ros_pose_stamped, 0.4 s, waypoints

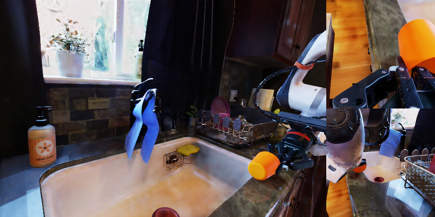R 262 -12 264, 11 83 -55, 99 -12 1, 7. Camera 140 574 516, 76 -62 -18, -62 -78 8
pose: {position: {x: 0.2621, y: -0.0116, z: 0.2636}, orientation: {x: -0.658, y: -0.585, z: -0.357, w: 0.312}}
gripper: {position: 0.0075}

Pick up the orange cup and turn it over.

pose: {position: {x: 0.2584, y: -0.0103, z: 0.2568}, orientation: {x: -0.659, y: -0.585, z: -0.355, w: 0.311}}
gripper: {position: 0.0000}
